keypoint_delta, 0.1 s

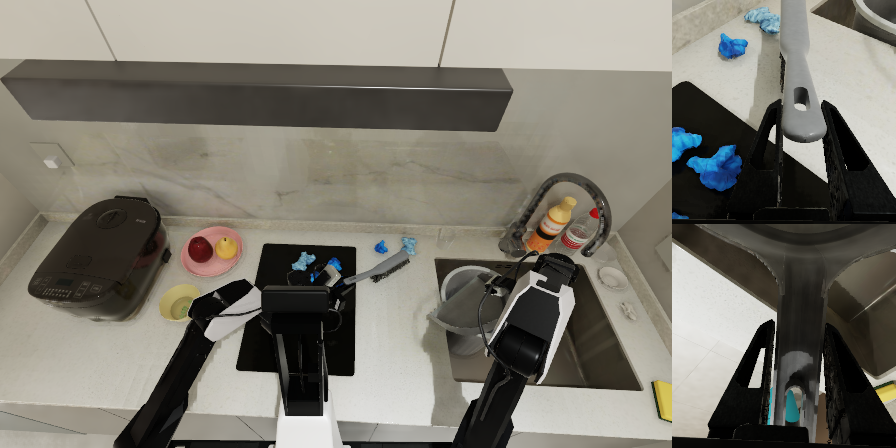R 434 795 334, 10 99 6, 80 -11 59, 26. L 37 868 494, 79 24 56, 58 -1 -82, 21. Camera 989, 0 77 63, 100 0 0

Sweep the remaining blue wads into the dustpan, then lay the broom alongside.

R480512480506496535466502501 L526477516480507527503507491
